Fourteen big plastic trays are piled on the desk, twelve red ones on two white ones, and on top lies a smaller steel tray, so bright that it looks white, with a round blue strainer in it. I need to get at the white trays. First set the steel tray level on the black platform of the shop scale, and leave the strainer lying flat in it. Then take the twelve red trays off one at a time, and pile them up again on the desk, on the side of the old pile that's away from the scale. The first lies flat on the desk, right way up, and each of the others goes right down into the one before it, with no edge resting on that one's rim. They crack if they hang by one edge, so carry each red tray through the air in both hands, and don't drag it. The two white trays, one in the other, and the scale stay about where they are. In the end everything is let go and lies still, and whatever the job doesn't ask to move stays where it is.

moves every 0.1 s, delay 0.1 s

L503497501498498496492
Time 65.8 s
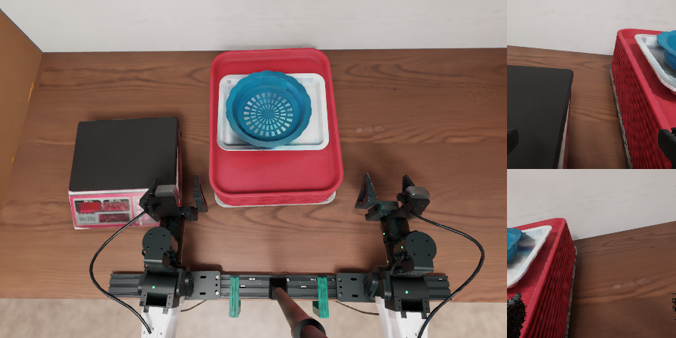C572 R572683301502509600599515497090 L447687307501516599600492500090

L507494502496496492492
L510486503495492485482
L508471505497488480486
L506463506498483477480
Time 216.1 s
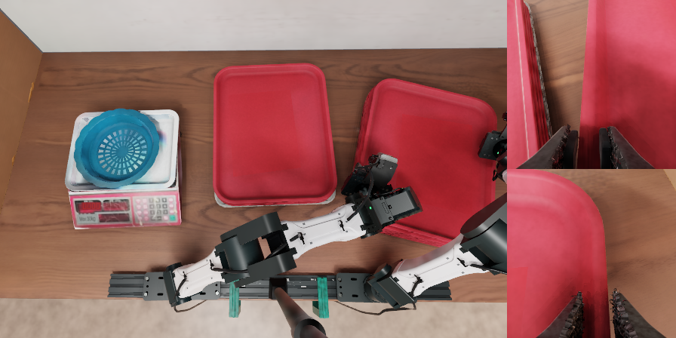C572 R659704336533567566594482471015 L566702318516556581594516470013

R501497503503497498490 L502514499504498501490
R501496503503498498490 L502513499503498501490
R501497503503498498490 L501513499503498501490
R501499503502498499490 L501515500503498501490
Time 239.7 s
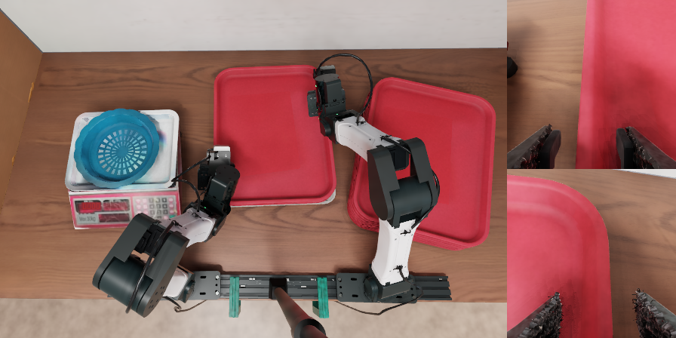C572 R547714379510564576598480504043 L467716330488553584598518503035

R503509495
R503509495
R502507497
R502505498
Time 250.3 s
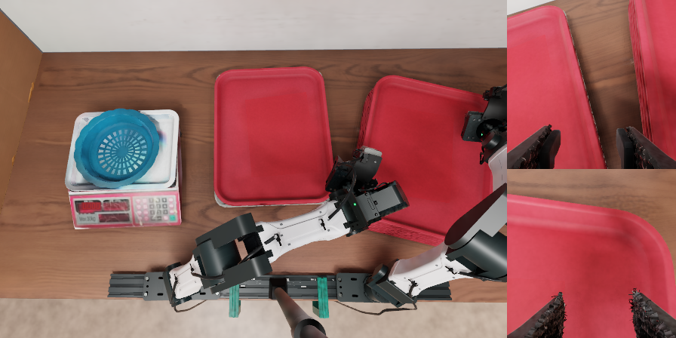C572 R640693346526567569596482481038 L552693319510555583595519476035

R459483511503500499500 L457483509502497498500
R460484510503500499500 L457484509502497498500
R460485510504500499500 L456485509501497498500
R460485510504500499500 L457486508501497498500
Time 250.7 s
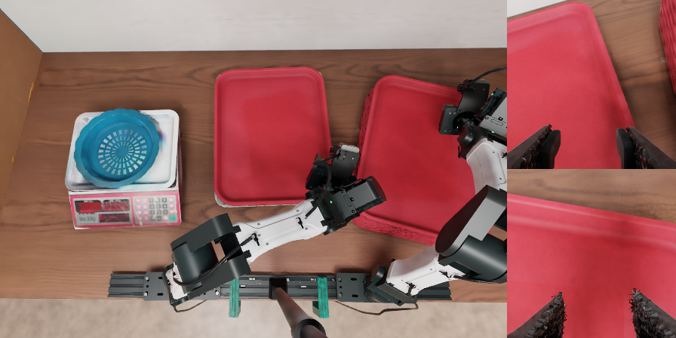C572 R626692351523567570597482485038 L539692321506554584596519480035

R461485510503500499500 L458487507501497498500
R460485510503501499500 L459488506500498498500
R460485510504501499500 L459490506500498498500
R461485509504501500500 L459490506
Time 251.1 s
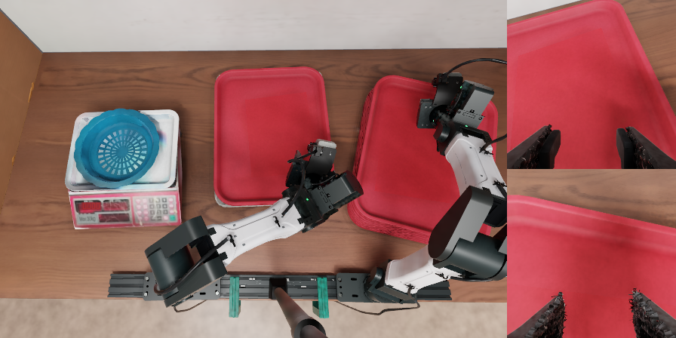C572 R612693356521567571598481489038 L526691323502554584597519485035

R462485509504501500500 L459491505500498498500
R462485509504501500500 L459492504
R462485510504501500500 L461493504500499498500
R462485511504501500500 L460494504500499498500
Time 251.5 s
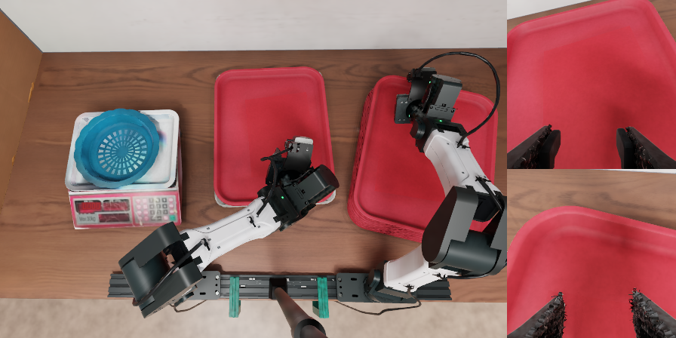C572 R598693360518567572598481493038 L513690325499553585598519489035

R462485513504501500500 L460494504500499498500
R463485515504501500500 L460495504500499499500
R463485518504501500500 L461495503500499499500
R463489518502501500500 L461496503
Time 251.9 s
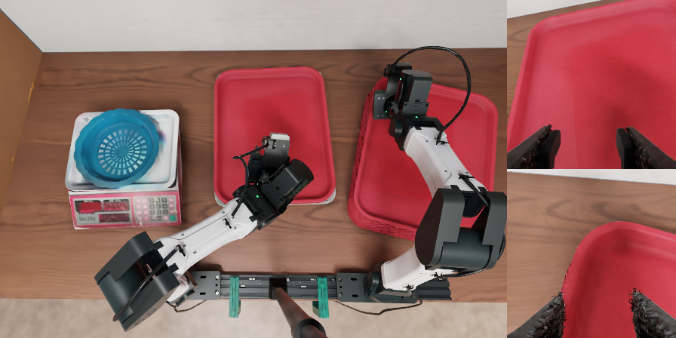C572 R584691364516566574598480496038 L501690327496553584598518494036

R463493516501501500500 L462496503500500499500
R463492517502500500505 L462496503500500499500
R462491517503500500505 L463497502500500499500
R462491517 L463497502
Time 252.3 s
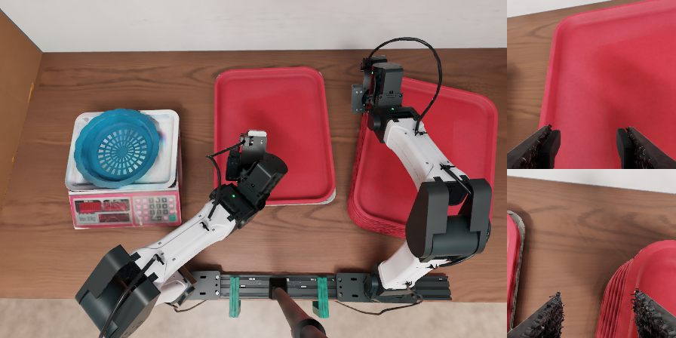C572 R569691369514566574598479501043 L486689329492553584598518499036

R461491516502501501500 L463498502500501499500
R461492517502501501500 L464498501500501499500
R462491517503501501500 L465499501500501500500
R468495515503501501500 L471502500
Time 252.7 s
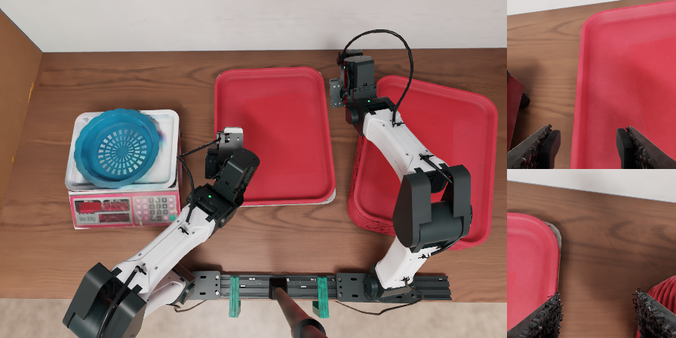C572 R557692374512566574598479503043 L475689330489554584598517502036

R474499512 L477506500500502499500
R484510509 L486518498500503499500
R490518507502502500500 L491527498500503499500
R495527505 L495538496499504500500
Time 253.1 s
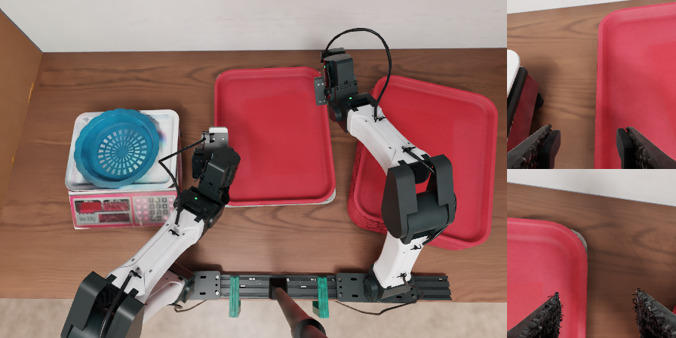C572 R549695377511565575598479504043 L468692332488552584599516504036

R498537499 L496546496497503501500
R500542495497502500500 L496543495496503502500
R500540494497502500500 L496537495497502501500
R499532496 L496529496
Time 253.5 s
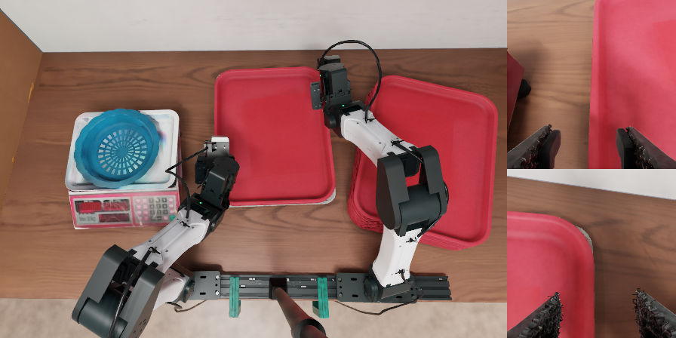C572 R548704378511564576598479504043 L467705332489552584599516503036

R499525496 L496526496
R499523496 L496522496
R499520496 L496518496
R499517496 L496514496
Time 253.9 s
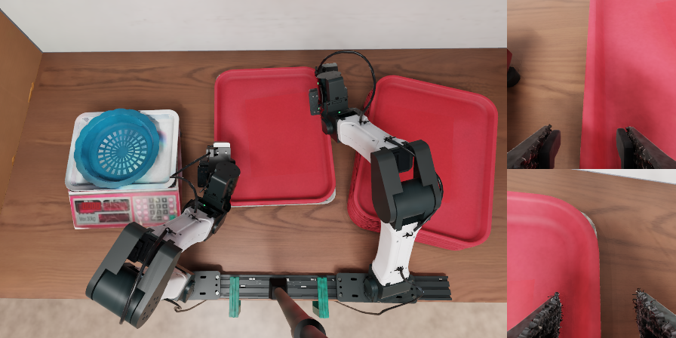C572 R548712378511564576598480503043 L467713331489553584599516503036

R499515496 L496512496
R499514496 L496511496
R499514496 L496511496
R499515496 L496511496
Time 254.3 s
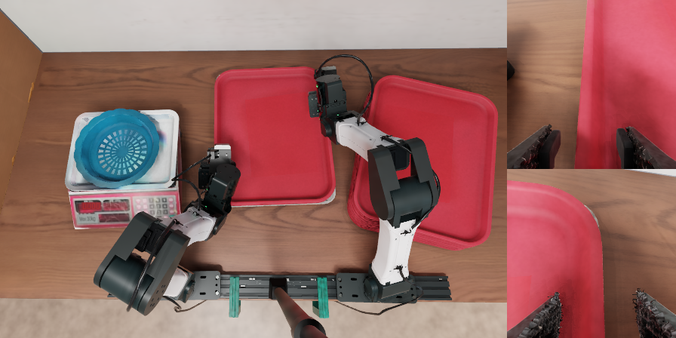C572 R548714378511564576598480503043 L467716331489553584599516503036

R499513496 L496509497
R499510496 L496506497
R499507496 L496503497
R499505496 L496502497
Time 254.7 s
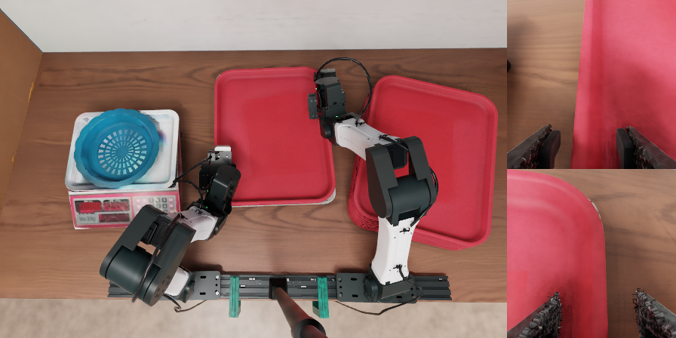C572 R548717378511564576598480503043 L467718331489553584599517503036

R499505496 L496501497
R499504497 L498501497
R499503498
R500502499
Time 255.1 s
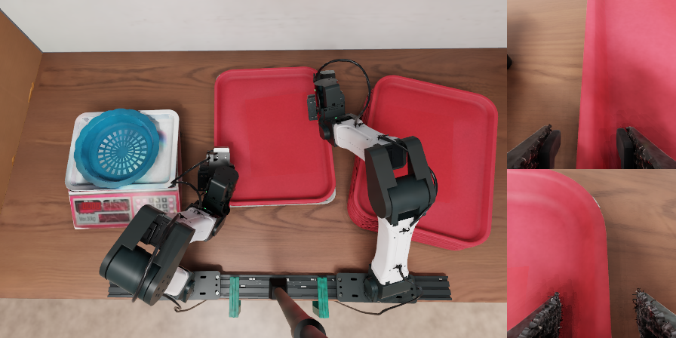C572 R548717377511564576598480502043 L466719331489554584599517502036

hold
R500502499
R500502499
hold
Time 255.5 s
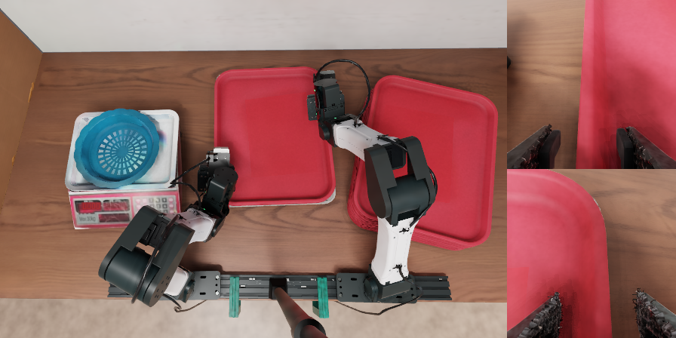C572 R548717377512564576598480502043 L466719330490554584599516501036

hold
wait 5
R500502499499499499460 L500499501500500500464
R500501500499499499460 L500499501500500500464
R499480508505500501483 L501485506504499499486
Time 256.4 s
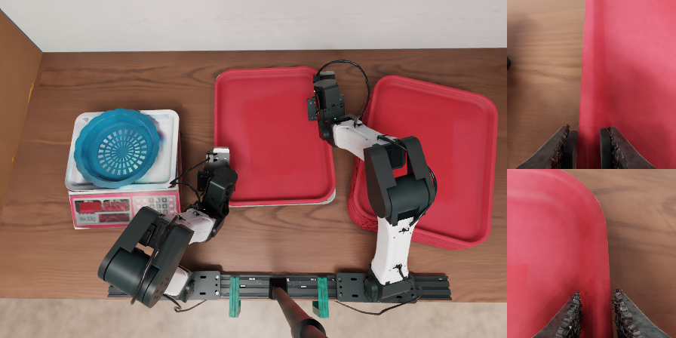C572 R548718377512564576598480502017 L466718330490554584599516501014

R498461514509500502485 L504470512508499498486
R498448512508500501485 L503455510507499498486
R500435509506500500485 L504444510506500499490
R502421508506501498490 L505432510506500499490
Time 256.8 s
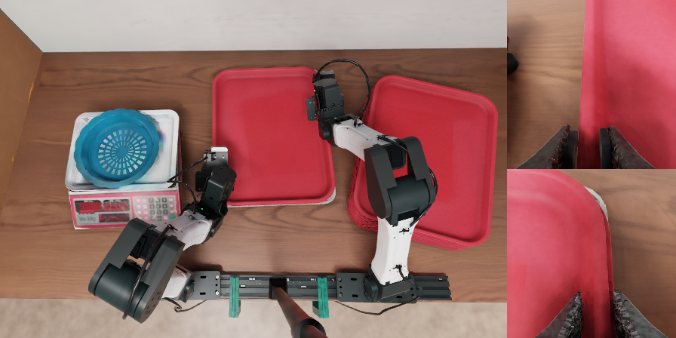C572 R547717376509568573598483503016 L465713329490556582599516501013

R503424512509501498490 L506444513507500499490
R503430517513500498490 L507457516509500498490
R504426514511501497490 L506453514507500499490
R506419508508501497490 L507440511505501499490
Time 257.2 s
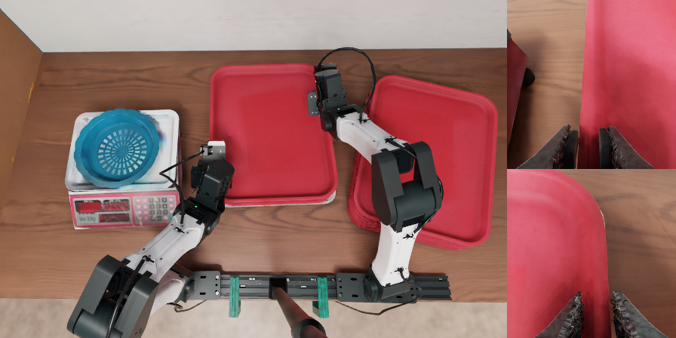C572 R547711376510570571598482504016 L465705328490557582599516501013

R505418511511501498490 L506443513507500499490
R504421516516500499490 L506454515510500499490
R506421511513501498490 L506451512508500499490
R511429506509501498490 L511453509505501500490
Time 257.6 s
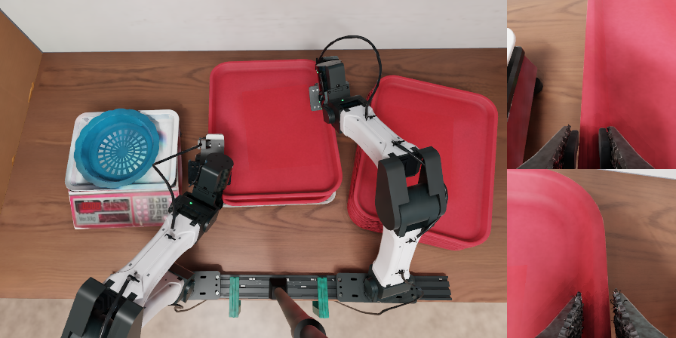C572 R547703375510571569598481505016 L465696328490558581599517500013

R511430508511501499490 L511456511507501500490
R516430509514501499490 L514460511509500499490
R528438503512502499490 L525467508508501499490
R539443497511503498490 L535471506508502499490
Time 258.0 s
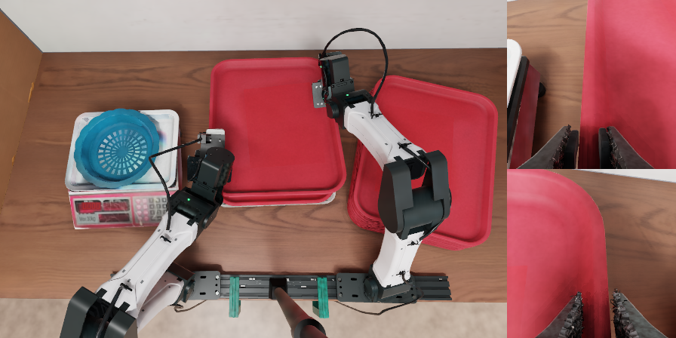C572 R549698375511572569598481505015 L467690328490559580599517499013

R547448492511504498490 L543476505507503499490
R540456493510503498490 L536481506505502499490
R537461493509502499490 L535483505505502500490
R540461493509503499490 L537484504505501500490
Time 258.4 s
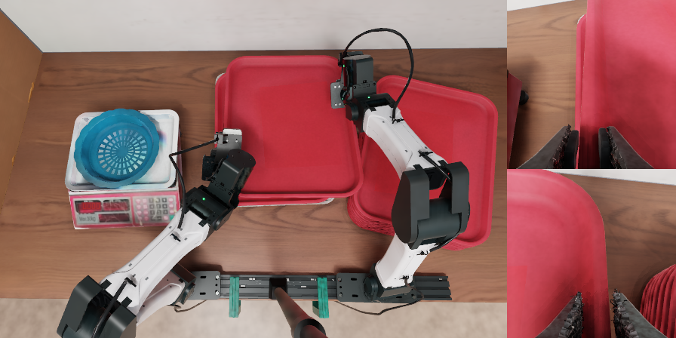C572 R560695372513571569598481501015 L477688327493557582598517496013

R544459491510503498490 L542484504505502499490
R546457491510503498490 L544483504505502499490
R545458491510502498490 L543484503505502499490
R544458491510502498490 L543485503505501499490
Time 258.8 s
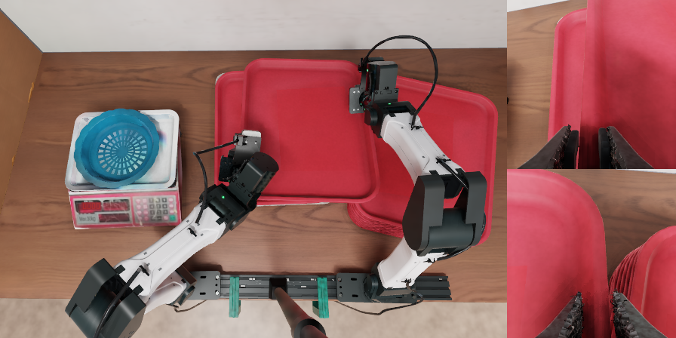C572 R573695367516572568598481497015 L488688326496557582598517492012

R544460491510502498490 L543486502505501499490
R544460491510502498490 L544486501505501499490
R544460490510502498490 L543486501506501499490
R545459490510502498490 L544487501506501499490
